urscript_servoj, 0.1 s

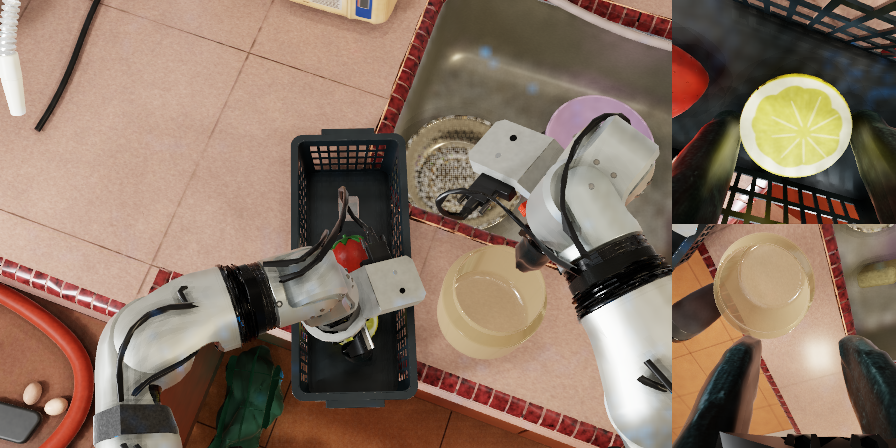R joints -127 -54 118 25 49 63 84, 306 -180 213, 0 2 -100, 77 -64 -1, 41. L joints -90 23 -82 13 -88 69 -1, 267 -8 24, 6 -16 -99, -94 -35 0, 57. Camera 76 5 922, 32 1 -95, 2 -100 0
servoj([-2.2178, -0.9421, 2.0515, 0.4416, 0.8496, 1.1080, 1.4715]) # right
rq_move(112) # right
servoj([-1.5732, 0.3963, -1.4369, 0.2239, -1.5440, 1.2096, -0.0256]) # left
rq_move(54) # left

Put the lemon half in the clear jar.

rq_move(107) # right
servoj([-1.5965, 0.4245, -1.4223, 0.1851, -1.5579, 1.2205, -0.0372]) # left
rq_move(91) # left
